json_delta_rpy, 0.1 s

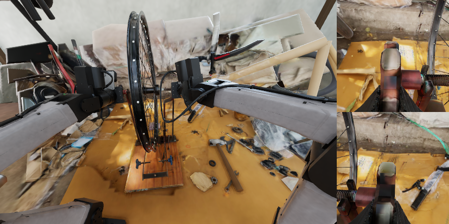R 429 -3 379, 96 15 -25, 15 -99 0, 16. L 383 293 373, 96 14 -25, 15 -99 0, 16. Camera -85 6 556, 85 9 -52, 8 -100 -4

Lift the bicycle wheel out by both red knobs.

{"right": {"position": {"x": 0.5, "y": 0.1, "z": 2.9}, "rotation": {"roll": -0.6, "pitch": 2.1, "yaw": 0.0}, "grip": 0.00}, "left": {"position": {"x": 0.1, "y": 0.0, "z": 2.8}, "rotation": {"roll": -0.4, "pitch": 2.3, "yaw": 0.1}, "grip": 0.00}}
